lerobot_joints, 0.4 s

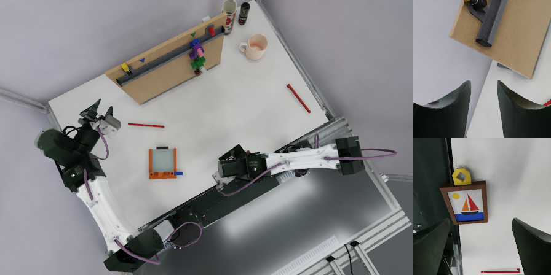R joints 69 85 58 -54 -2 -26, 97 -77 70, 3 15 -99, 99 9 5, 86. L joints 8 97 89 -18 57 65, 481 246 307, 61 -76 -24, -67 -33 -66, 36. Camera 166 55 958, 10 -6 -99, -49 -87 1
{"right_j1.pos": 69.5, "right_j2.pos": 85.3, "right_j3.pos": 57.7, "right_j4.pos": -54.3, "right_j5.pos": -2.1, "right_j6.pos": -26.4, "right_grip.pos": 99, "left_j1.pos": 7.8, "left_j2.pos": 96.5, "left_j3.pos": 88.8, "left_j4.pos": -18.0, "left_j5.pos": 57.0, "left_j6.pos": 64.7, "left_grip.pos": 41}

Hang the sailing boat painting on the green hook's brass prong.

{"right_j1.pos": 72.9, "right_j2.pos": 89.7, "right_j3.pos": 55.4, "right_j4.pos": -55.6, "right_j5.pos": -1.4, "right_j6.pos": -25.5, "right_grip.pos": 100, "left_j1.pos": 7.8, "left_j2.pos": 96.5, "left_j3.pos": 88.8, "left_j4.pos": -18.0, "left_j5.pos": 57.0, "left_j6.pos": 64.7, "left_grip.pos": 40}
